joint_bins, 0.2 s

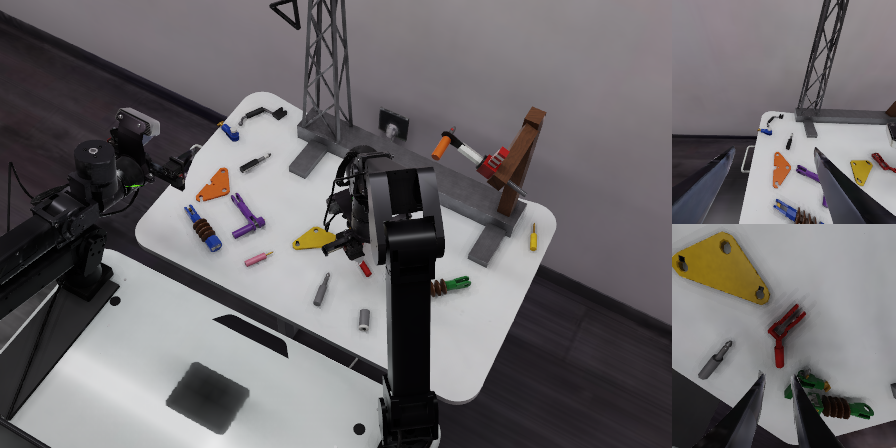R joints 37 117 75 -47 1 -18, 292 -90 53, 0 0 -100, 82 -57 1, 28. L joints -6 8 1 -2 -2 -3, 250 281 202, 97 -8 -21, -7 -100 5, 88. Camera -399 -397 1233, 51 27 -82, 48 -88 0

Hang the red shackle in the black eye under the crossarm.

128 131 125 135 128 127 81 128 128 128 128 128 128 255
